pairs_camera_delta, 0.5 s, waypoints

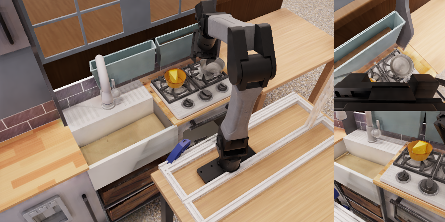R 125 -177 1098, 0 13 99, 99 12 -1, 38. Camera 812, 0 -66 -75

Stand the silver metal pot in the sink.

position x=+84 y=-5 z=+11 rotation rx=+2.2 ry=+10.7 rz=+19.3 grip=-10
